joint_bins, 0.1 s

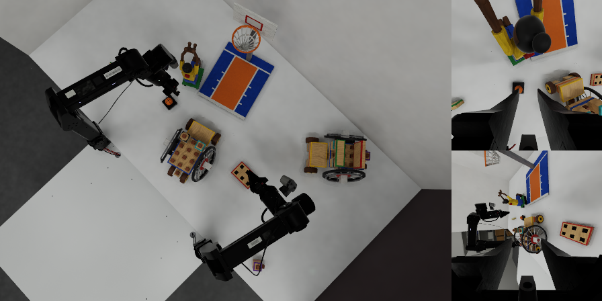R joints -15 98 97 -96 -61 -21, 324 -227 230, 13 86 -49, 9 -50 -86, 57. L joints -10 95 88 -66 10 -12, 353 210 151, 22 -22 -95, -1 -97 23, 33. Camera 244 -179 1233, 8 7 -99, 71 -70 0

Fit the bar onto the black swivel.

128 128 128 128 128 128 166 143 129 126 126 125 107 94
